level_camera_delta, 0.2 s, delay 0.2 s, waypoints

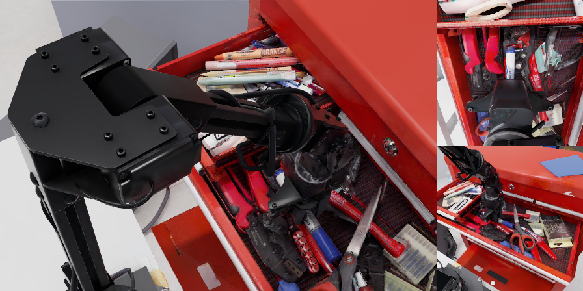R 100 565 291, 2 100 0, 89 -2 45, 14. Camera 601, 0 83 56, 100 0 0

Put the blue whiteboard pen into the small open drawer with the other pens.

R500450500500500500486
